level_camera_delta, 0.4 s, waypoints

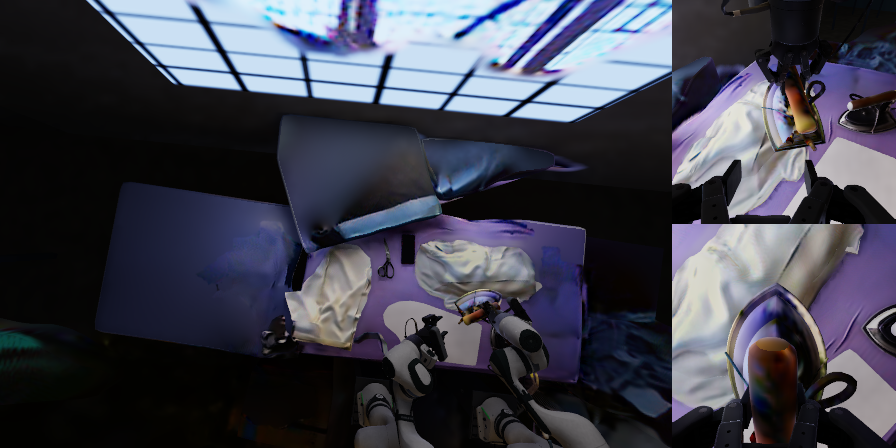R 668 1325 -315, 10 99 5, 54 -1 -84, 41. L 451 1262 -358, 77 59 26, 31 2 -95, 64. Camera 1493, 0 100 5, 100 0 0

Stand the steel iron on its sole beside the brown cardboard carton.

R557500502500487500460 L496505500499499500499
